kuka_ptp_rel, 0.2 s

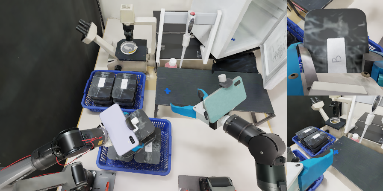R joints 5 46 -68 32 58 106, 258 -128 363, 75 51 -42, 56 -83 0, 109. L joints -59 52 -60 9 60 127, 169 70 244, 43 -54 -72, -80 -60 -2, 118. Camera -81 7 915, 53 3 -85, 6 -100 0

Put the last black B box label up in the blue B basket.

R: PTP_REL {A1 0.10, A2 -0.09, A3 0.01, A4 -0.12, A5 0.00, A6 0.13}
R: GRIP(109.7)
L: PTP_REL {A1 -0.23, A2 0.03, A3 0.01, A4 0.20, A5 0.00, A6 -0.34}
L: GRIP(101.3)
